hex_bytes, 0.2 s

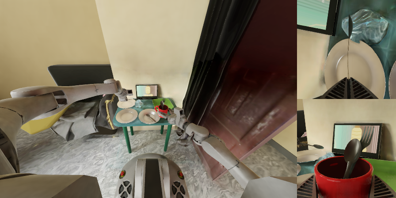R 129 465 578, -47 18 86, 88 1 48, 90. L -232 464 750, -1 74 67, 20 66 -72, 1. Base. Camera 575, 0 52 86, 100 0 0

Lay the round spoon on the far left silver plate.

84469691B8008008009535BA72E8FC77572467DFFF800800800
